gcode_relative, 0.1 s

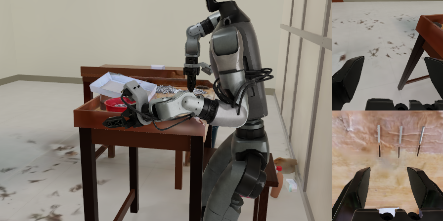R 157 -266 74, -2 0 -100, -5 100 0, 49. L 287 214 83, 92 -24 -30, -24 -97 4, 82. Camera -68 1071 367, 23 -93 -27, -97 -24 1

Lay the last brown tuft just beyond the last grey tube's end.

M2
